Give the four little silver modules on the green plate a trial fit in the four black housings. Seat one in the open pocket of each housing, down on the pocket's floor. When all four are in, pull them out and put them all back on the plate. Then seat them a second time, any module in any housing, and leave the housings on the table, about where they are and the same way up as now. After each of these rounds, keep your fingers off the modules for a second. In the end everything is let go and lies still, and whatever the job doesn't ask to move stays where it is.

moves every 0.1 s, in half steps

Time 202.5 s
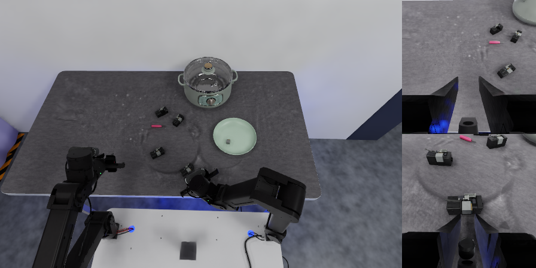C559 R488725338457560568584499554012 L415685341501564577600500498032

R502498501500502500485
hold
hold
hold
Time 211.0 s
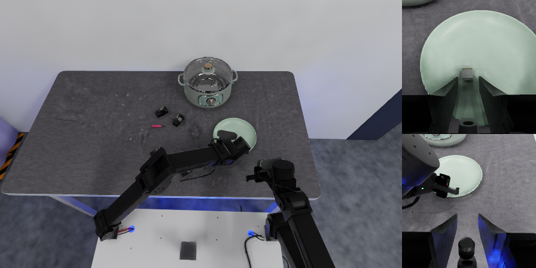C559 R557701338489564576599500514031 L531727375513571569598501480032

hold
hold
hold
hold
L500500500500500500478
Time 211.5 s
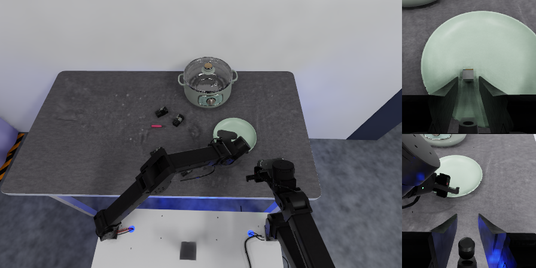C559 R557701338489564576599500514031 L530727375513571570598501481027

L501502498500500500478
L501500498500500500487
L501500498500500500493
L500488496500500500493
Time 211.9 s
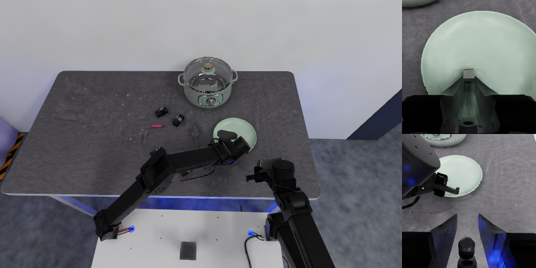C559 R557701338489564576599500514031 L530727375513571570598501481017

L500476494501498498494
L486458497503492499490
L474442501505488498490
L455442513505482498490
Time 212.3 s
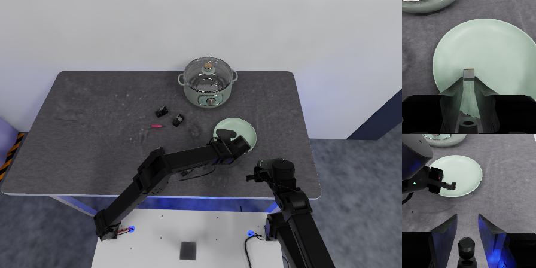C559 R557701338489564576599500514031 L528722374510570571599502483016

L440452522504480500490
L427466530506478500490
L426470532506478500490
L430472531507480498490
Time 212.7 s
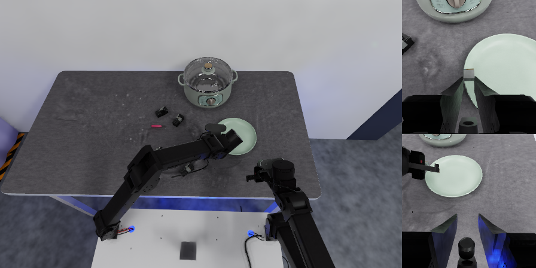C559 R557701338489564576599500514031 L516716378501568573600504496016

L432474532507480498490
L431478536507480498490
L431480536507480498490
L430482538508480497490
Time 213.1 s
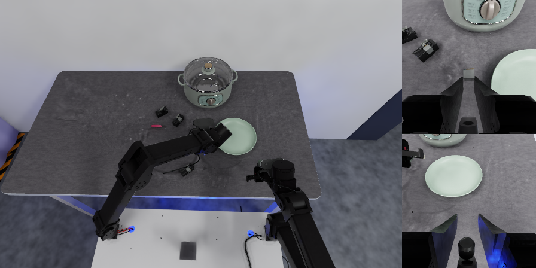C559 R557701338489564576599500514031 L501713385490566575599504510016

L430482538510480497490
L432484538510480497490
L432486538509480499490
L432488538507480498490
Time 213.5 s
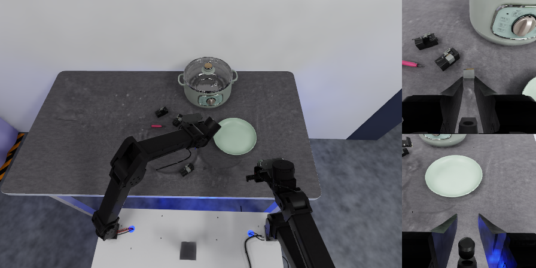C559 R557701338489564576599500514031 L488712391480562576597504522016

L430488538507480498490
L430490538509480499490
L432492538509480499490
L434496539510480497490
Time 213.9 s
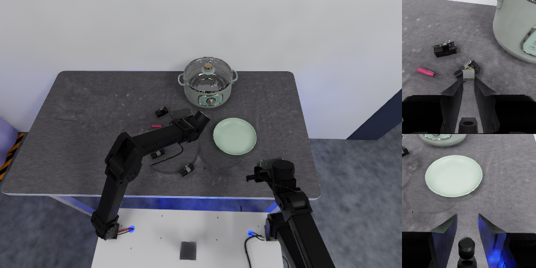C559 R557701338489564576599500514031 L475712398470560575594504534016

L433498541510480497490
L435502542507480498490
L438506541506482500490
L460504526504488500490
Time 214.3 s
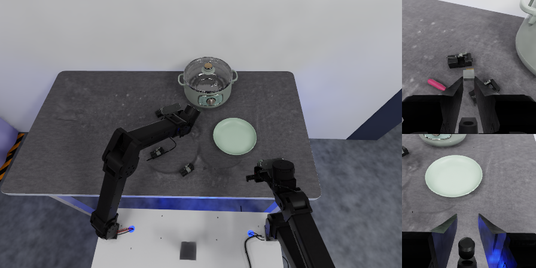C559 R557701338489564576599500514031 L463713406462557573589503545016

L468504522504490500490
L473506522504490500490
L476506519504492500490
L476506519504492500490
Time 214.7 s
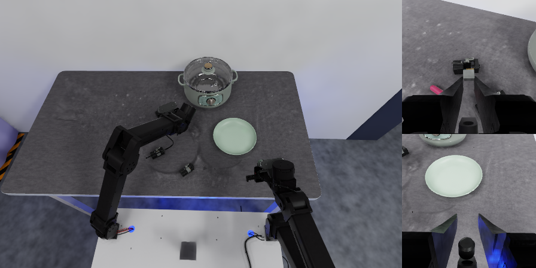C559 R557701338489564576599500514031 L459715409458556572587502549016

L483506517505494498490
L484506513503494499490
L487504512503494499490
L489504511503494499490
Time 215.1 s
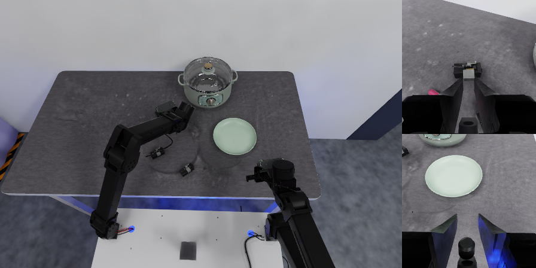C559 R557701338489564576599500514031 L457716411456555571585501552016

L490506509
L490508509
L491506512
L494506511
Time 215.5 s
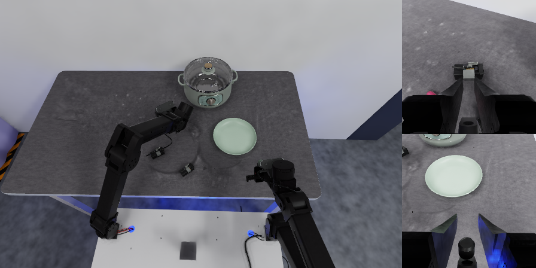C559 R557701338489564576599500514031 L455718413455555570585501553016

L495502507
L499498504
hold
hold
L494502511
